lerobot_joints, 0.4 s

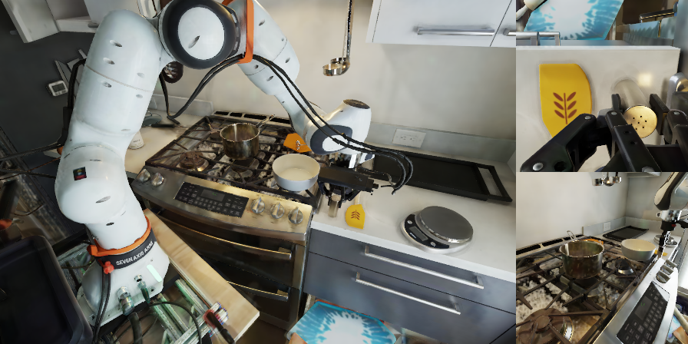R joints -18 32 -9 -111 9 142 -53, 553 -275 64, -1 0 -100, -35 94 1, 31. Camera -65 -522 661, 57 56 -60, 68 -73 -3
{"j1.pos": -17.7, "j2.pos": 32.0, "j3.pos": -8.6, "j4.pos": -110.8, "j5.pos": 8.5, "j6.pos": 142.0, "j7.pos": -53.1, "grip.pos": 36}

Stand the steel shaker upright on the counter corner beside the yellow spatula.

{"j1.pos": -17.7, "j2.pos": 32.2, "j3.pos": -8.5, "j4.pos": -110.7, "j5.pos": 8.6, "j6.pos": 142.4, "j7.pos": -53.1, "grip.pos": 62}
